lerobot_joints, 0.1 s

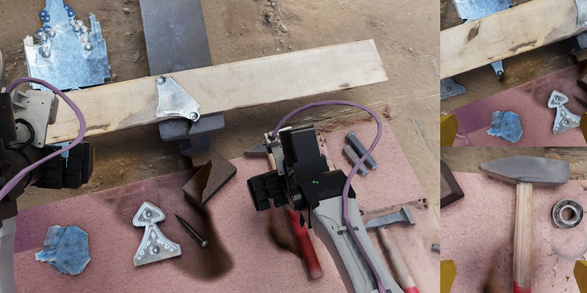R joints 20 92 62 -41 -2 -5, 325 -104 87, 30 15 -94, 43 -90 -1, 93. L joints 13 76 94 -81 6 10, 276 276 292, 46 0 -89, 2 -100 1, 94. Camera 63 -9 1063, 31 3 -95, 11 -99 0
{"right_j1.pos": 19.7, "right_j2.pos": 91.5, "right_j3.pos": 61.9, "right_j4.pos": -40.7, "right_j5.pos": -2.5, "right_j6.pos": -4.8, "right_grip.pos": 99, "left_j1.pos": 12.7, "left_j2.pos": 76.4, "left_j3.pos": 94.1, "left_j4.pos": -80.9, "left_j5.pos": 6.0, "left_j6.pos": 10.5, "left_grip.pos": 100}

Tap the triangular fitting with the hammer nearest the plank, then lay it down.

{"right_j1.pos": 18.4, "right_j2.pos": 90.3, "right_j3.pos": 54.9, "right_j4.pos": -31.6, "right_j5.pos": -2.0, "right_j6.pos": -4.7, "right_grip.pos": 100, "left_j1.pos": 12.7, "left_j2.pos": 76.4, "left_j3.pos": 94.1, "left_j4.pos": -80.9, "left_j5.pos": 6.0, "left_j6.pos": 10.5, "left_grip.pos": 100}
